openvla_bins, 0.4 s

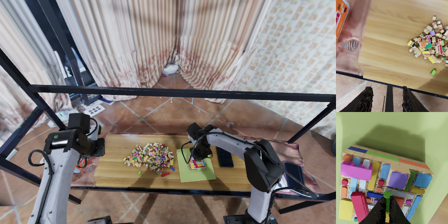R 171 260 833, 0 67 74, 94 -25 22, 6. L -300 168 643, -7 36 93, 98 -13 12, 31. Camera 843, 1 -67 -74

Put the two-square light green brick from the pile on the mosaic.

128 128 128 128 128 128 58 128 128 128 128 128 128 82
